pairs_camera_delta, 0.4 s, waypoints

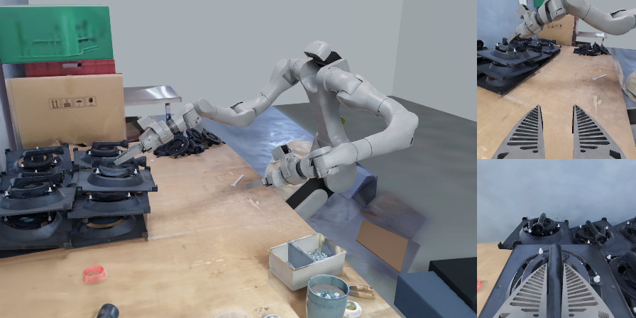R -476 6 1802, -83 55 -12, -30 -24 92, 26. L 63 89 1632, -58 25 78, 74 -22 63, 59. Camera 871, 0 -94 -34

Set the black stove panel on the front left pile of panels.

R: position x=+2 y=+16 z=+8 rotation rx=-0.1 ry=+0.5 rz=-0.7 grip=-26 | L: position x=+0 y=+1 z=-1 rotation rx=-0.1 ry=-0.2 rz=-0.2 grip=+1
